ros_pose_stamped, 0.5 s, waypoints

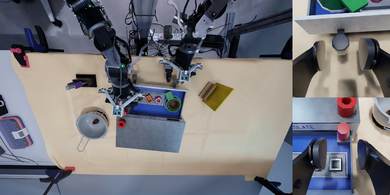R 339 -96 113, 84 -10 -53, -12 -99 0, 47. L 245 119 40, 85 -10 -51, -12 -99 -1, 51. Camera 148 1 553, 32 -2 -95, 0 100 -2
right_pose: {position: {x: 0.3390, y: -0.0958, z: 0.1131}, orientation: {x: 0.874, y: -0.052, z: 0.483, w: 0.030}}
right_gripper: {position: 0.0475}
left_pose: {position: {x: 0.2449, y: 0.1186, z: 0.0395}, orientation: {x: 0.867, y: -0.053, z: 0.494, w: 0.027}}
left_gripper: {position: 0.0515}

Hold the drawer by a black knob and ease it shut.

right_pose: {position: {x: 0.3374, y: -0.0959, z: 0.1105}, orientation: {x: 0.875, y: -0.054, z: 0.480, w: 0.031}}
right_gripper: {position: 0.0465}
left_pose: {position: {x: 0.2511, y: 0.1188, z: 0.0434}, orientation: {x: 0.861, y: -0.052, z: 0.506, w: 0.029}}
left_gripper: {position: 0.0075}
